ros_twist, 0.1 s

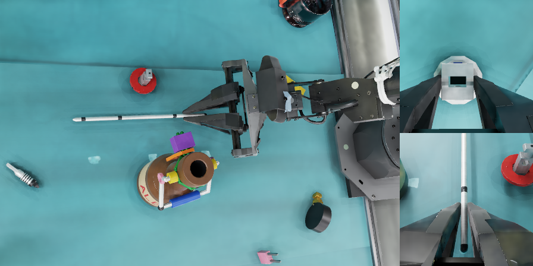R 57 -67 41, 0 87 -50, 100 2 4, 5. L 198 301 24, 30 -42 -86, -82 -58 0, 28. Camera -114 199 696, 19 -38 -90, -9 -92 37

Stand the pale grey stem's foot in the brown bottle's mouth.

right_twist: {linear: {x: 0.000, y: 0.000, z: 0.000}, angular: {x: 0.00, y: 0.00, z: 0.00}}
right_gripper: {position: 0.000}
left_twist: {linear: {x: 0.000, y: -0.004, z: 0.001}, angular: {x: 0.00, y: 0.00, z: 0.00}}
left_gripper: {position: 0.000}
